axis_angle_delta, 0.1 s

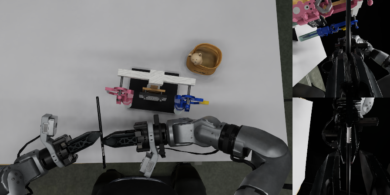R 173 86 170, -10 99 -5, -27 3 96, 25. L 185 109 173, 42 -90 8, -28 -5 96, 5. Camera 109 0 1028, 18 0 -98, -1 -100 0

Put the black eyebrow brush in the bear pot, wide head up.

right position: -0.3 0.7 -0.2; rotation: -0.21 0.84 0.51 0.3; gripper: 2.5
left position: 0.0 0.0 0.0; rotation: 0.56 -0.74 -0.37 0.1; gripper: 0.0
